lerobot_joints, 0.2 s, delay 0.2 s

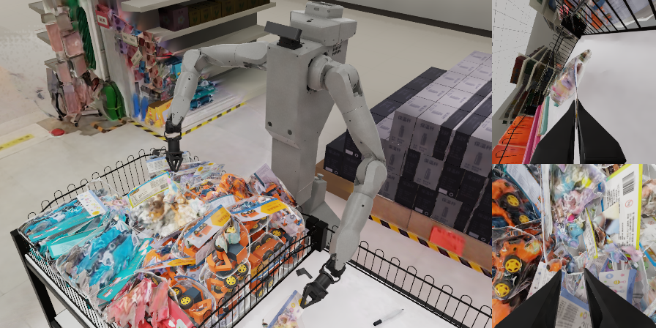R joints -39 -76 69 105 -134 -26 -33, 507 -353 260, 32 29 -90, -31 -87 -39, 35. L joints 6 38 -19 -53 -17 -20 -11, 632 523 101, 97 -5 -25, -24 -53 -81, 2. Camera 1569 1067 1482, -62 -55 -56, -67 75 0
{"right_j1.pos": -39.5, "right_j2.pos": -75.8, "right_j3.pos": 69.2, "right_j4.pos": 104.8, "right_j5.pos": -134.1, "right_j6.pos": -25.7, "right_j7.pos": -32.5, "right_grip.pos": 39, "left_j1.pos": 6.1, "left_j2.pos": 37.5, "left_j3.pos": -19.2, "left_j4.pos": -52.6, "left_j5.pos": -17.5, "left_j6.pos": -20.4, "left_j7.pos": -10.8, "left_grip.pos": 2}

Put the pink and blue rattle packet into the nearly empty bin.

{"right_j1.pos": -36.3, "right_j2.pos": -75.6, "right_j3.pos": 66.0, "right_j4.pos": 104.9, "right_j5.pos": -133.2, "right_j6.pos": -26.1, "right_j7.pos": -32.8, "right_grip.pos": 40, "left_j1.pos": 6.6, "left_j2.pos": 37.2, "left_j3.pos": -19.4, "left_j4.pos": -51.5, "left_j5.pos": -17.7, "left_j6.pos": -20.8, "left_j7.pos": -11.1, "left_grip.pos": 0}
